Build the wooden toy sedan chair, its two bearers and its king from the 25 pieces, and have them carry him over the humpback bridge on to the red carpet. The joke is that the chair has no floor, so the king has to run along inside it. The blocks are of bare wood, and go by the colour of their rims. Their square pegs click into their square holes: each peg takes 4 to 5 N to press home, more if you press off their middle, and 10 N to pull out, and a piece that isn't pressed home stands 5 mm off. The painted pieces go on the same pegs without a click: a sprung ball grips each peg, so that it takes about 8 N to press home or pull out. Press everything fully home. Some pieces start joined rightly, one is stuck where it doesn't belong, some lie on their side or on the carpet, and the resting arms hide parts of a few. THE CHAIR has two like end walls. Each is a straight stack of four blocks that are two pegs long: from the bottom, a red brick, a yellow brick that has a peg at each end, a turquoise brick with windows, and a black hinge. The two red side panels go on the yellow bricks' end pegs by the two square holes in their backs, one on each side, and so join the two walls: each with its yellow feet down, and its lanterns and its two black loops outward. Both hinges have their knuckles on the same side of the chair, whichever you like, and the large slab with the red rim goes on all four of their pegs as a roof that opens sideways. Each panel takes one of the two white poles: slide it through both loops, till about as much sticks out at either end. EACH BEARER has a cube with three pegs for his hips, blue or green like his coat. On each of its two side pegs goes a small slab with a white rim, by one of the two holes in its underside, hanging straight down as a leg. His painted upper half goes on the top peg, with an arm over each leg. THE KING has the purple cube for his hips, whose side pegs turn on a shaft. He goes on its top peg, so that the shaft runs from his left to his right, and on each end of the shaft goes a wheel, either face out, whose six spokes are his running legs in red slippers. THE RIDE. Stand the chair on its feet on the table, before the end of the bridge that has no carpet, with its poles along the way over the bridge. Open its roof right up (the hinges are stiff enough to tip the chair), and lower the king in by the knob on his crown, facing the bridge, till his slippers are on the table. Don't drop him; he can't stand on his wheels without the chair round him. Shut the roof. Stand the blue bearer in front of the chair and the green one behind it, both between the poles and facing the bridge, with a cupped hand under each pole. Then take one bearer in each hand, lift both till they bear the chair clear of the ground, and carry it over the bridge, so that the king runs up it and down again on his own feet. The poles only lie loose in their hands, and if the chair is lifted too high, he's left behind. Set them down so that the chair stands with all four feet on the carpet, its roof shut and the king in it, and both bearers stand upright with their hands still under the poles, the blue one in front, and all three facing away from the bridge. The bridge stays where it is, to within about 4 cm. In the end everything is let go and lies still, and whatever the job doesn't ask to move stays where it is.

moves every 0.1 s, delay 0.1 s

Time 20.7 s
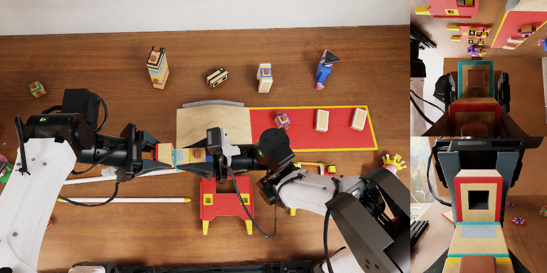C568 R483645298400497495495502600031 L480646295586551504495501600031

R501501497
R501501497
R501501496
R501501496
R501501496
R501501496
R501501496
R501501497
R501501497
R501501497
R501501497
R501501497
R501501497
R501501497
R503501500 L496505501500499503490
R506502503499501499490 L491509502500498506490
R508502505499502499490 L486513503499497509490
R510503506499503499490 L482516504499496512490
R511503507499503499490 L479518505499495513490
R512503508499504499490 L478519505499495514490
R512503507499504499490 L477519505499495514490
R513503507499504499490 L477519505499495514490
R513503505499503499490 L479516504499496512490
R513503504499502499490 L481513503499497510490
R512502502499501499490 L483511502499497508490
R512502500 L484508502500498506490
R511502499499500499490 L486506502500498504490
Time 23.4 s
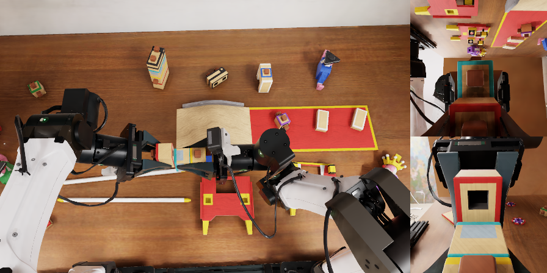C568 R483645298400497495495503600031 L480645295586550504495501600031

R511502500 L486506503500498504490
R511502500499500499490 L486505503500498503490
R511503498499499499490 L488502503500498502490
R511503499 L488503503
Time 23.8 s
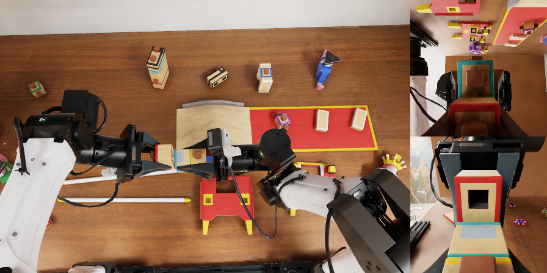C568 R484645297400496494494502600031 L480645294587549503496500600031

R511504500 L488503504500498503490
R511504500 L488504504500498503490
R511504500 L488504504500498503490
R511504500 L488504504500498503490
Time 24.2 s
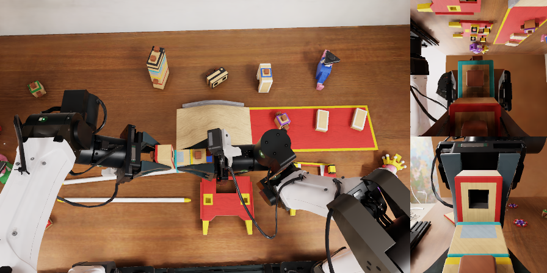C568 R484644297400496493493502600031 L480645294587549503496500600031

R511504500 L488504504500498503490
R511504500 L488504504500498503490
R511504500 L488504504500498503490
R511504500 L488504504500498503490
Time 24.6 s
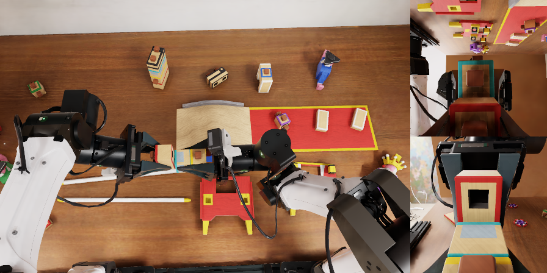C568 R484644297400496493493502600031 L480645294587549503497500600031

R511504500 L488504504500498503490
R511504500 L488504504500498503490
R511504500 L488504504500497503490
R511504500 L488504504500497503490
R511504500 L488504504500497503490
R507505502499501499490 L489508506500496506490
R503505505498502499490 L491512507500495509490
R506505508498503498490 L485517507499494513490
R510506508498503498490 L479521506498494515490
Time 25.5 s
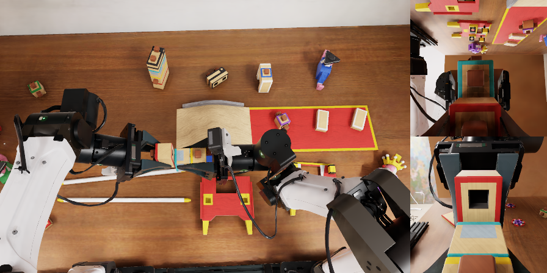C568 R484644298400496496496502600031 L480645295587549504495500600031

R510506505 L478521503498495515490
R511506504 L478521504499495515490
R511505505 L479520504499495514490
R511504507499502499490 L479519504498495513490
R511505508499503499490 L478520504498494514490
R511506509498504499490 L477521504498494515490
R511506507498503498490 L477522504498494515490
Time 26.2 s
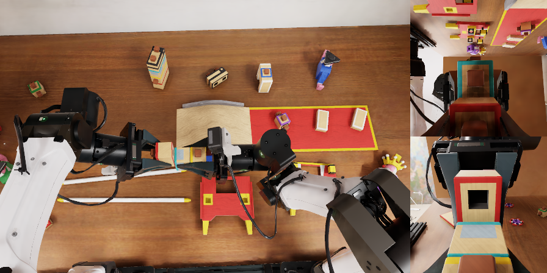C568 R484645298400496496496502600031 L480645296587550505495500600031

R511507506498502498490 L477523503498495516490
R512506506498502498490 L476523503498495516490
R512506507498502498490 L475523504499494516490
R513506507498502498490 L475523504499495516490
R513506507498502498490 L474523503498495516490
R513505505 L476520503499496514490
R513505503499500498490 L479517502499497511490
R512505501 L481514501499497509490
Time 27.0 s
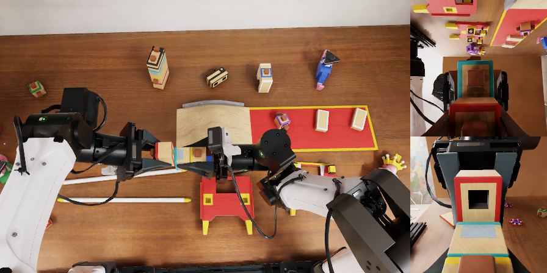C568 R484645298400496496496502600031 L480645296587550505495500600031

R512504500499499499490 L483512501499498507490
R511504500 L485509501499498506490
R511504500 L485509502499498505490
R511505499498499498490 L487507502499498504490
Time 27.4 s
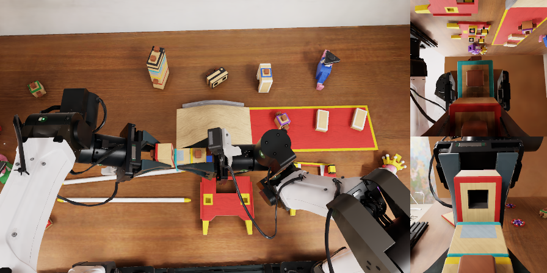C568 R484644297400496495495502600031 L480645295587550504496499600031

R510504498498498498490 L489505502499498502490
R505499496 L498502498
R504496499 L499503496497501499490
R504496501 L499503496496501499490
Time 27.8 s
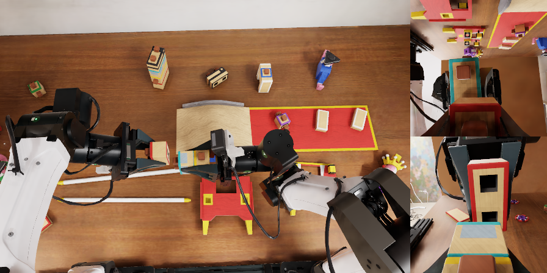C568 R485646296400498493493504600031 L477645296586551507494497600031

R504496502 L499503497496501499490
R504496502 L499503498496500500490
R504496502 L499504498496500500490
R504496502 L499505498496500500490
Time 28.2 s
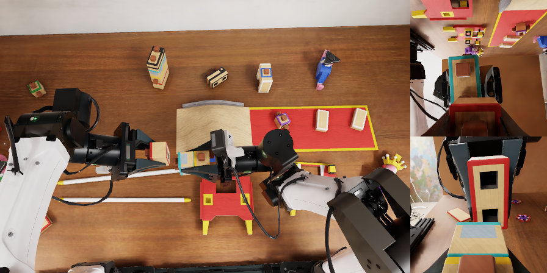C568 R486647296400498492492505600031 L477645296586551507494496600031

R504496502 L499505498496500500490
R504496503 L499505498496500500490
R503496503 L499505498496500500490
R502497502 L499505498496500500490
R501497501 L499504498496500500490
R501497501 L499503498497500500490
